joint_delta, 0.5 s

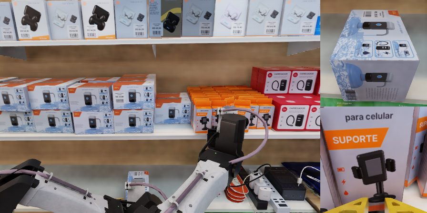R joints -36 58 62 -5 -29 0, 323 -366 318, 99 -12 -2, -12 -99 -2, 12. L joints -71 100 61 -8 -68 -45, 274 -83 75, 96 7 -26, 7 -100 -1, 93. Camera -321 -173 577, 96 1 -26, 1 -100 0

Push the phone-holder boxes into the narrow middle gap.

R527522502549522495499 L500500500500500500501
